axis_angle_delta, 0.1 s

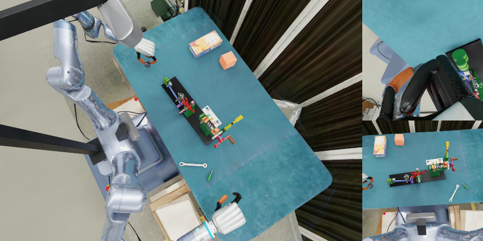R 307 -428 277, 45 69 -56, 84 -11 54, 24, tips -36 94 113, -58 115 139, -43 77 79, -57 76 66, -73 78 56. L 309 356 137, -30 -37 -88, 85 -51 -8, 32, tips 14 92 121, 35 126 142, 30 83 80, 44 81 69, 59 84 56. Camera 197 -224 1051, 12 20 -97, 87 -50 0

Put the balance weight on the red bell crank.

right position: 0.0 0.0 0.0; rotation: 0.60 0.02 -0.80 0.1; gripper: 2.8; thumb: 0.0 0.0 0.0; index: 0.0 -0.1 0.0
left position: 0.1 -1.8 0.9; rotation: 0.02 0.01 -1.00 3.3; gripper: 0.0; thumb: 0.0 -0.1 0.1; index: 0.0 0.1 0.0
